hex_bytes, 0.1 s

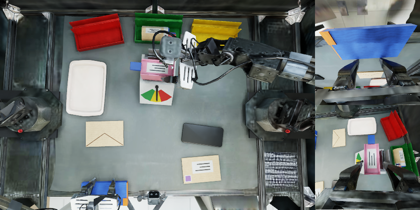R 34 538 161, -63 78 6, 8 -1 100, 65. L -194 683 -245, 0 96 28, -100 0 -1, 66. Camera 705, 2 100 7, 100 -2 0

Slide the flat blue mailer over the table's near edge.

8028047FC8008008000B17FA7FB7EF800800800014
